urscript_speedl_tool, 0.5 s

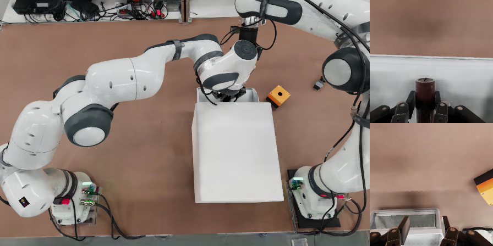R 258 852 597, 2 81 -59, 100 0 3, 50. L 163 858 440, -1 100 8, 100 0 4, 29. Camera 1038, -2 93 36, 100 2 0

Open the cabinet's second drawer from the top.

speedl(in_tool([0.000, 0.000, 0.000, 0.00, 0.00, 0.00]), a=5) # right
rq_move(104) # right
speedl(in_tool([0.000, 0.000, 0.000, 0.00, 0.00, -0.01]), a=5) # left
rq_move(254) # left
